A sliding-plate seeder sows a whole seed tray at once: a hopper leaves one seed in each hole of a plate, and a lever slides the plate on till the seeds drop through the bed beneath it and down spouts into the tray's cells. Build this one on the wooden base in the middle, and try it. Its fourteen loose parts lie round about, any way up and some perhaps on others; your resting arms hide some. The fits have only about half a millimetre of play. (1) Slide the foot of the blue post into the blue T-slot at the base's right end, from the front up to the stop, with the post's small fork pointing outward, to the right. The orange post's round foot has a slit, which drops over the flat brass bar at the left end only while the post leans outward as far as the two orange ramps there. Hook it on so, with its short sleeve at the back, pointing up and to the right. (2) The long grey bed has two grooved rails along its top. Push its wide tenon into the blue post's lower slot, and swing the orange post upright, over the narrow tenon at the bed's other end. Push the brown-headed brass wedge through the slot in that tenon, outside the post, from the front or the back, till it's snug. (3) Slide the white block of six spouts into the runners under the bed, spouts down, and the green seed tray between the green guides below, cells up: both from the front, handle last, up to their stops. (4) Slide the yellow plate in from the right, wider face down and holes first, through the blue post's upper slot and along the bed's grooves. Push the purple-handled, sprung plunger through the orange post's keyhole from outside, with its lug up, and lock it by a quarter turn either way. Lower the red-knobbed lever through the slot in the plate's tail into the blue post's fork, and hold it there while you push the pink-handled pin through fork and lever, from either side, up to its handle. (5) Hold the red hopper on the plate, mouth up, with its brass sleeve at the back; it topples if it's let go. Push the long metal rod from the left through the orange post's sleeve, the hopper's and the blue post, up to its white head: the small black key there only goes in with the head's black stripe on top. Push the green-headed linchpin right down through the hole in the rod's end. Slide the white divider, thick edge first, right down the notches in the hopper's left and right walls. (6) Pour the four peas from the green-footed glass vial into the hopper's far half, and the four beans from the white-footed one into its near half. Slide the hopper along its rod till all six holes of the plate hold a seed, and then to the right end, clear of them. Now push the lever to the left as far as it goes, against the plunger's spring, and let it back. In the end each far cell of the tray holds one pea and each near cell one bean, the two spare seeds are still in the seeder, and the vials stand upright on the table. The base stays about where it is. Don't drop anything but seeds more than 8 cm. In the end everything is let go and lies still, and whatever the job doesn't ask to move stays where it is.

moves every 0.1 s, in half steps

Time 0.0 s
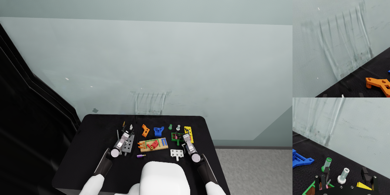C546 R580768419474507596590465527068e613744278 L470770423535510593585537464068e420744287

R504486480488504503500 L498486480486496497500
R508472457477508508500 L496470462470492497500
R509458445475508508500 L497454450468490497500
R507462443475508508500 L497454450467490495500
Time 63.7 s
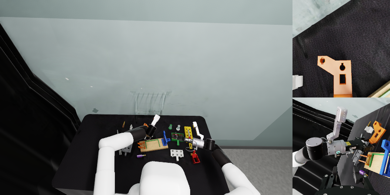C546 R554745391406505533517592535034e632715296 L505784416493589546586528458040e449695343

R464492499501504536500 L514460475517510468490
R464492499499504536500 L513466473517510466490
R462492502499504536500 L515468470517510466490
R464492503499504536500 L513470471515510468490
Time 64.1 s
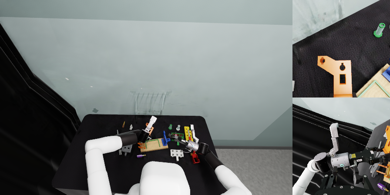C546 R546742392408481535494593536034e626723297 L509777410518581556588513454040e432694338

R464492501499504536500 L515474466515510468490e426520461
R460490506501502530500 L513472469517510466490e430526458
R455488508500502524500 L513476465515510464490
R459486512499502512500 L513476467515510466490
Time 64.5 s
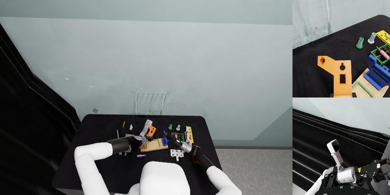C546 R538739393414463536477590536034e619730300 L514771404541567562585497447040e419697330

R463488512 L513474467515510468490
R481488508 L513476467515510468490
R492490503 L511478467515510468490
R502498502e496508496 L511480467515510468490
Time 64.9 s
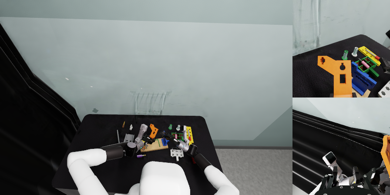C546 R534738394415463537476590536034e617731301 L518764398560547565578485439040e412701324

Re496508496 L511480467515510468490
L513478467513510469490
L513478467513510469490
L513478469515510466490
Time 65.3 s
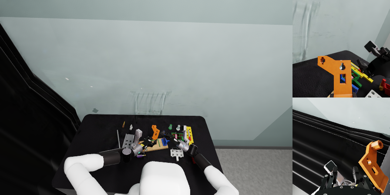C546 R534738394415463537476590536034e617732300 L522758391574524563567475430040e409705319

L509482469515510468490e498540480
L509482469515510468490
L512478473515508468490
L508490483508504481490
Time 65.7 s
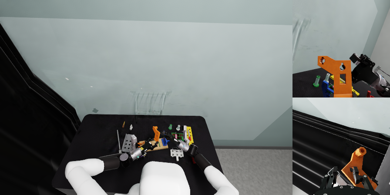C546 R535738394415463537476590536034e617732300 L524754385581501559556469423040e409712317

L509490485506504483490
L508482483510506481490
L510486483510506481490
L507492489507504487490
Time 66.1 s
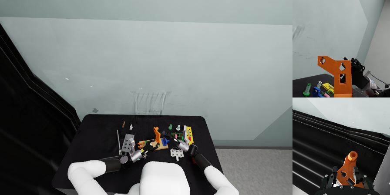C546 R535738394415463537476590536034e617732300 L526751381583487555549467419040e411716316

L505494493505502491490
L503490494505502489490
L505488489505504487490
L505490491505504489490
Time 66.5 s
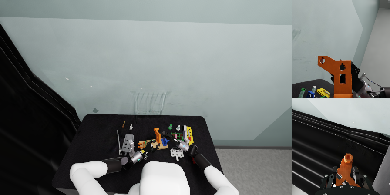C546 R535738394415463537476590536034e617732300 L527749379583479552544466417040e413719316

L505490491507502489490
L504492496505500491490
hold
Le499510492
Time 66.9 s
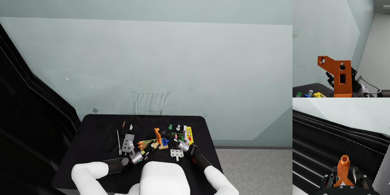C546 R535738394415463537476590536034e617732300 L528748378582475551542467416040e415721316

Le497508492
hold
hold
hold
hold
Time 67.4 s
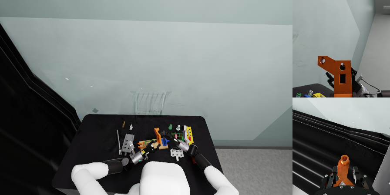C546 R535738394415463537476590536034e617732300 L528748378582474551542467416040e415722316

hold
hold
hold
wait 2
R485492507
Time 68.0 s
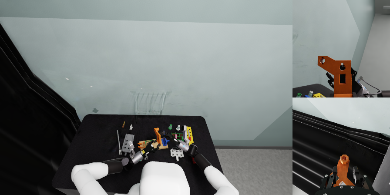C546 R534738394415463537477590536034e617732300 L528748379582474551542467416040e414722315

R471486515502500498500
R469480515
R477480512
R481484508
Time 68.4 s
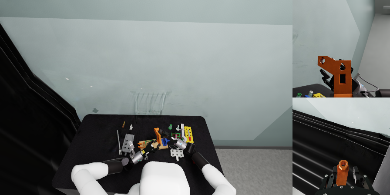C546 R529736397414464537478591536034e615733303 L528748379582474551542467416040e414722315

R483486508
R484486505
R488488505
R490490505
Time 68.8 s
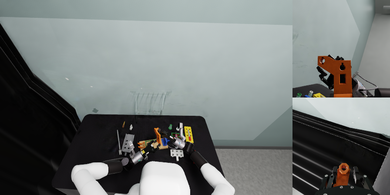C546 R527735398414464537477590536034e613733304 L528748379582474551542467416040e414722315

R488488505
R487488507
R492492505502498500466
R498494502502498500467
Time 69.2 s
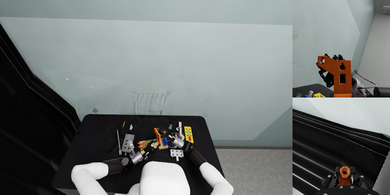C546 R525733399414464536477590537021e612733305 L528748379582474551542467416040e414722315

R500498502500500500478
R500498500500500500481
R500498500500500500481
R500498500500500500481
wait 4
L500502498500500500515
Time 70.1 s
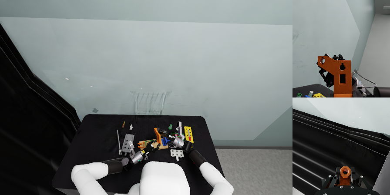C546 R525733399414464536477590536020e612733305 L528748379582474551542467416040e414722315

L500502498500500500515
L502502498500500500513
L500500500
hold
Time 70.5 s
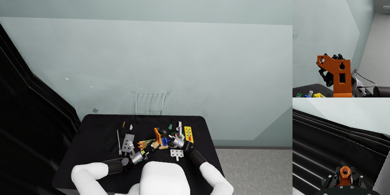C546 R525733399414464536477590536020e612733305 L528748378582474551542467416053e414722315

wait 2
L483504492
L470508483
L466512483
L481506490
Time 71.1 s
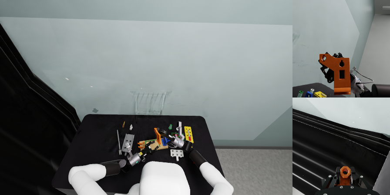C546 R525733399414464536477590536020e612733305 L523749376582474551542467416053e412721313

L485504491
L485504489e488508479
L483506490e488510475
L483506494
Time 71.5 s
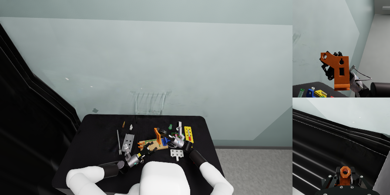C546 R525733399414464536477590536020e612733305 L520750374582474551542467416053e410722310

L485504493
L487502493
L487502493
L489502493
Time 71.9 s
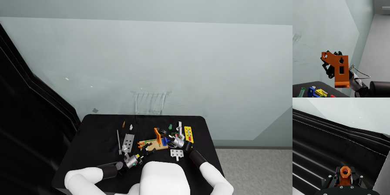C546 R525733399414464536477590536020e612733305 L518751373582474551542467416053e408722308

L494502497
Le497506490
Le497506490
hold
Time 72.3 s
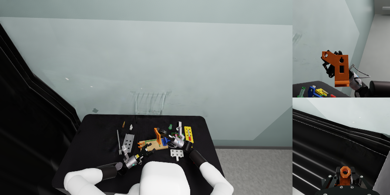C546 R525733399414464536477590536020e612733305 L518751372582474551542467416053e408722307

hold
hold
hold
L489514491488500501500
L476534478476498504500
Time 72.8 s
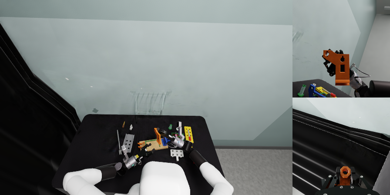C546 R525733399414464536477590536020e612733305 L516753371582477553543463418053e406721306

L467550467467498507500
L464556463463498508500
L462556463462500506500
L465554465464500505500
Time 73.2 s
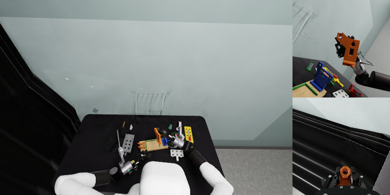C546 R525733399414464536477590536020e612733305 L509763365582495557545445430053e401716300

L476534476478500504500
L482526480482500504500
L482528482480498504500
L482530482482498504500
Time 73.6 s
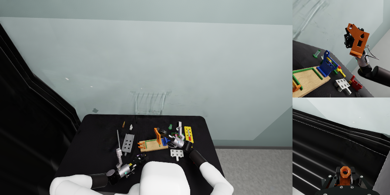C546 R525733399414464536477590536020e612733305 L505769361582505557547437438053e398713297

L484524483486500503500
L491516489490500503500
L491514491492500501500
L493514491490500501500
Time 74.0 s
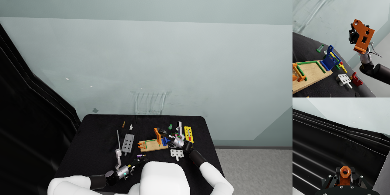C546 R525733399414464536477590536020e612733305 L503772359582510557548434443053e397712296

L491516491490500503500
L491514491492500503500
L491514493492498501500
L493512493492498501500
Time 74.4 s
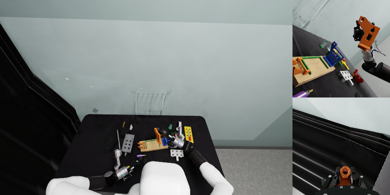C546 R525733399414464536477590536020e612733305 L502774358581514557549431447053e396711295

L497506494
L498504498
hold
hold
R482516502509502489490
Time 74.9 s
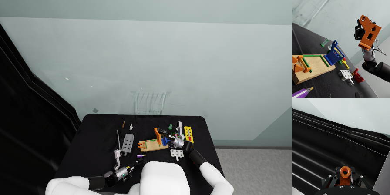C546 R524734399414465536479590538020e612732305 L501775357581514557549430448053e396710295

R464530505518502476490
R452536506519502470490
R451536509521502468490
R448536505521502468490
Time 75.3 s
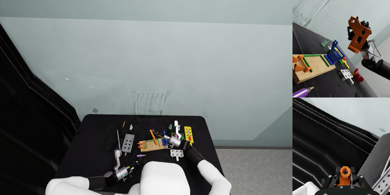C546 R515741400408479533499586551020e610731309 L501775357581515557549430448053e396710295

R448536507521502470490
R446536505523500470490
R446536507523500468490
R448536507521502468490
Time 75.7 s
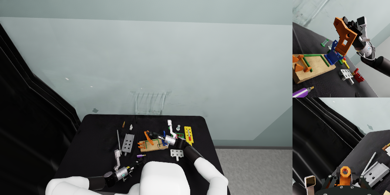C546 R505749401406496533518575564020e607730313 L501775357581515557549430448053e396710295

R448536505521502468490
R444536503521500470490
R444534505523500470490
R446536505523502468490
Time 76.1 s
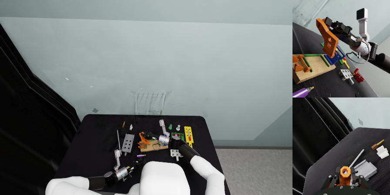C546 R496758403407512535535558574020e603729317 L501775357581515557549430448053e396710295

R448536505521502468490
R466516499512498483490
R472516499511498487490
R476526504512502483490e480506506
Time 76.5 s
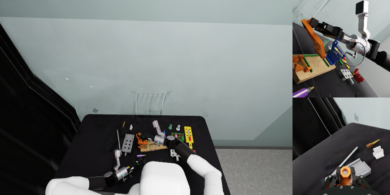C546 R489763404410522537543543579020e599728319 L501775357581515557549430448053e396710295

R470528501512502483490e476508506
R480516500507500489490
R486516499
R492518503
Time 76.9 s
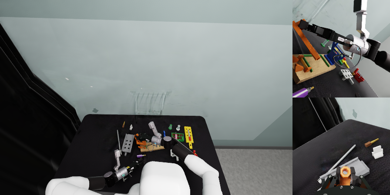C546 R486767404412526538546537581020e596729320 L501775357581515557549430448053e396710295

R494520501
R494520501
R496518500
R496516498
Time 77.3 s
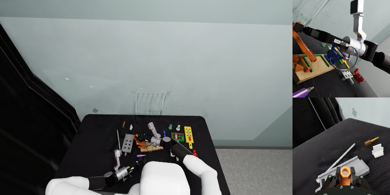C546 R485769404412526538546537581020e594730320 L501775357581515557549430448053e396710295

R498516498
R498516498
R500512500
R500506500
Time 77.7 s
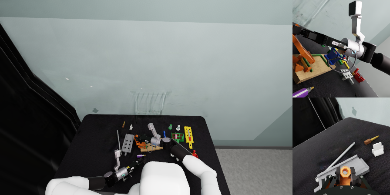C546 R485771404412527538546537581020e594730320 L501775357581515557549430448053e396710295

R500504500
R498504498
R500504498
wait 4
R500506502
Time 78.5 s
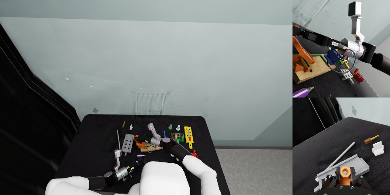C546 R485772404412527538546537581020e593730320 L501775357581515557549430448053e396710295

R500512502498502502490
R498516500
R498516498
R500514498
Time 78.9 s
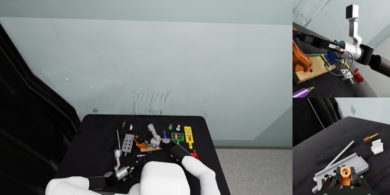C546 R484774404412526539547538580020e592731320 L501775357581515557549430448053e396710295

R500510498
R500504500
hold
hold
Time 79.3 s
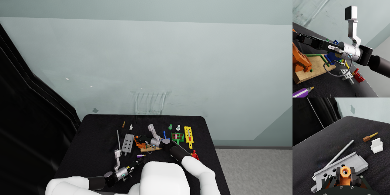C546 R485775404412526539547538580020e592732320 L501775357581515557549430448053e396710295

hold
R498506498
R498510498
R498512498
R500512500
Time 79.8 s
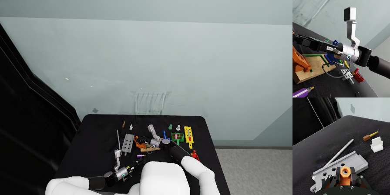C546 R484777404412526539547538580020e591732320 L501775357581515557549430448053e396710295

R500508498
hold
hold
hold
R500500500500498500514
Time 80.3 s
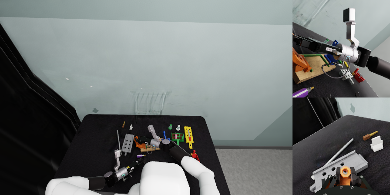C546 R484777404412526539546538580021e591732320 L501775357581515557549430448053e396710295

R500500500500498500510
R500500500500500500508
hold
hold
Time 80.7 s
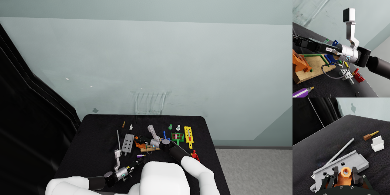C546 R484778404411526538546538580029e591732320 L501775357581515557549430448053e395710294

hold
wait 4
R521494492 L484504503501494512495
R543488484 L467510507500488524495
R562486478500504496500 L463506508500486524491
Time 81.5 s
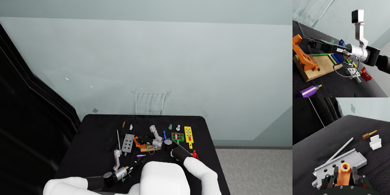C546 R490776402412526539547537580029e596731318 L497777358576523561559436451048e394708293

R566486476501506494500 L467502507502488522493
R568482472502506496500 L471502507502490520500
R542490480 L480500504501494512500
R544492482502506496500 L482502504501494512494
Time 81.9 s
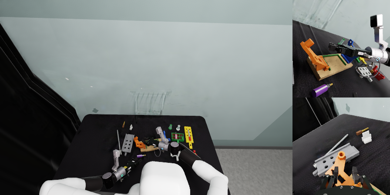C546 R501773398414529543551535578029e609729312 L492778360568532566570444455042e393704291

R554488479503508492500 L474504506500490518494
R570486477503510490500 L471504507500488520500
R545490484501506494500 L482500504501494512500
R544490482501506494500 L482502504501494512494
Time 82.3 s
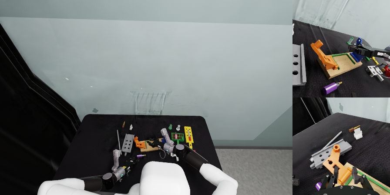C546 R512771395419533548557531576029e618726306 L487780361559539570579453460037e392702290

R556486479501510492500 L472504507501490516494
R570484477503512492500e549482449 L471502507500490518500
R544490482502506496500e531492463 L482500504499494512500
R544494482499508494500 L482500506501494514494
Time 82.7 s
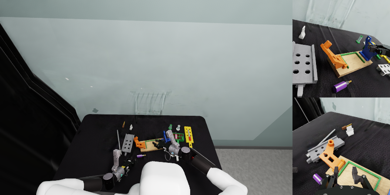C546 R523769392424536554564527572029e626723298 L482781362550546574586462465031e391701289

R556488479501510492500 L475504508502490518494
R570484475503510490500 L473502509502490518500
R544492482501506494500 L484500503501494512500
R545490484501508494500 L482500504501494512500
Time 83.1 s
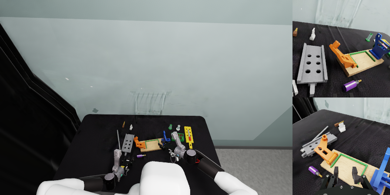C546 R534767388430540559570522568029e633717291 L477782363540551577592472471026e391701290

R556486479503510494500 L474504506502490518500
R570484477503512492500 L473504509502490520500
R545492484501508494500 L488500503501494510500
R545490484501506494500 L488500505501494510500
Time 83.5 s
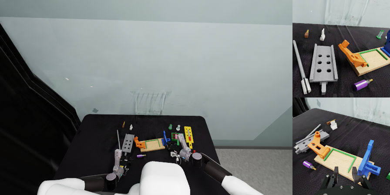C546 R545764385436542564575517564029e638710285 L472783364528554579596483477026e392702290

R556486479503508492500 L480504506500492516500
R572486477503512490500 L477506508500490520500
R542492482501508494500 L489500507501494512500
R545492484501508494500 L491502509503496510500
